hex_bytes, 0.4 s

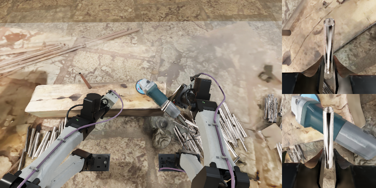R 149 670 284, -31 73 60, 77 56 -29, 15. L -213 722 267, 15 70 69, 73 39 -56, 15. Camera 808, -1 91 42, 100 1 0

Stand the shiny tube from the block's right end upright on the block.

7795779589318725FFFFF85E6F38458ED8F06ACFFF
